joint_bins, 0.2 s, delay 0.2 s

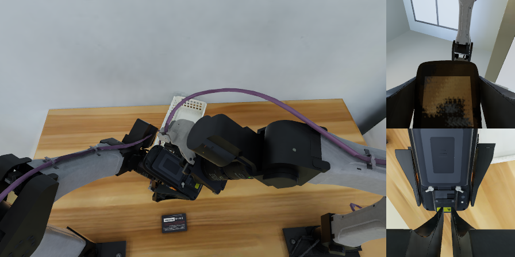R joints 72 91 92 -55 6 10, 130 29 240, 28 52 -80, 87 -50 -2, 9. L joints -32 91 42 -19 83 -114, 133 41 196, -49 -86 -12, 87 -49 -2, 75. Camera -47 72 742, 52 -7 -85, -8 -100 4

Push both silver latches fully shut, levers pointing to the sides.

129 127 128 128 129 128 37 128 128 128 128 128 128 99
